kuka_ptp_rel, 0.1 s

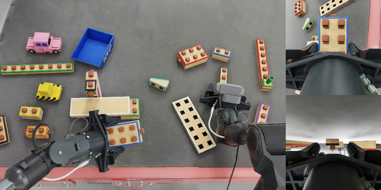R joints -1 111 -35 16 -51 -6, 439 -329 21, 90 -20 -40, 21 98 -1, 60. L joints -33 77 -39 -53 17 -80, 253 37 100, 43 -61 -67, -89 -15 -43, 63. Camera -6 -4 840, 46 -5 -88, -4 -100 3

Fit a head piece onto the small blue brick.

R: PTP_REL {A1 0.11, A2 0.19, A3 -0.26, A4 0.12, A5 0.10, A6 -0.08}
R: GRIP(61.6)
L: GRIP(22.4)
